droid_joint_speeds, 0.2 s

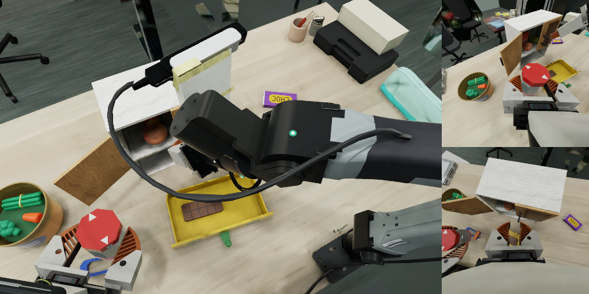R joints 47 81 70 -39 21 29, 311 -9 205, 66 20 -72, 22 -97 -6, 31. L joints 25 33 24 -35 51 41, 231 196 164, 74 -51 -43, -59 -80 -7, 63. Camera 66 58 659, 41 -21 -89, -46 -89 0

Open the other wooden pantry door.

[-0.01, 0.02, -0.04, 0.01, -0.03, -0.01, 0.72, 0.72, -0.05, -0.04, -0.28, 0.29, 0.23, 0.56]
